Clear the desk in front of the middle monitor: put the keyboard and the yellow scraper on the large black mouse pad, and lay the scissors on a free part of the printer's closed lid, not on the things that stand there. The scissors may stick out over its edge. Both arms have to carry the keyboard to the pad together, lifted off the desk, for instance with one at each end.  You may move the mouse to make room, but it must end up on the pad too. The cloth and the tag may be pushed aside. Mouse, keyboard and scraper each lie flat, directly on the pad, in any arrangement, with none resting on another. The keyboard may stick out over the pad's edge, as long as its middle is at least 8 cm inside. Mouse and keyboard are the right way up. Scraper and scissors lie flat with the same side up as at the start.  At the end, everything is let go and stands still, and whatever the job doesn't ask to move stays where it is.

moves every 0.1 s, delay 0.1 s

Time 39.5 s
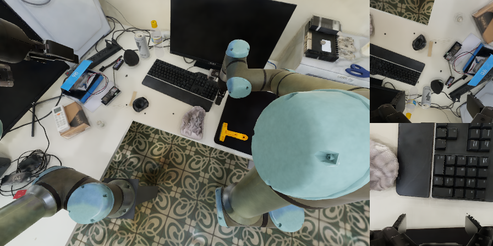C567 R545677361500600500540500592087 L412581333505586550400502506088

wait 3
L501501503
L504502510498497499500
L508505521496494497500
L511509533494491496500
L515515544493488495500
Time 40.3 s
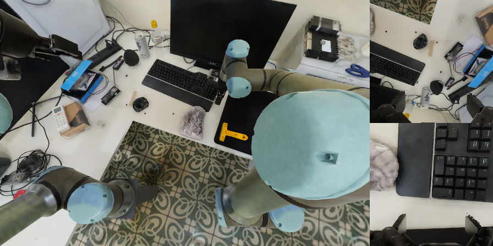C567 R544677361500600500540500592087 L414582338504588548400504501088

L517521554492485494500
L520529561491483493500
L520538567490481493500
L521548571489479493500
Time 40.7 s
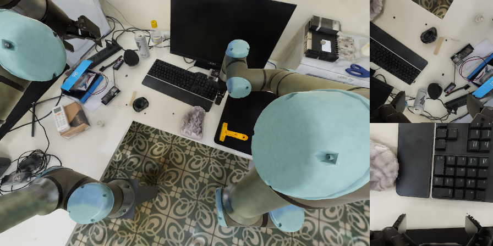C567 R544677361500600500540500592087 L421591358503592539402511482088

L520558574488478493500
L519568574488477494500
L517577571488477495500
L515584566488476496500
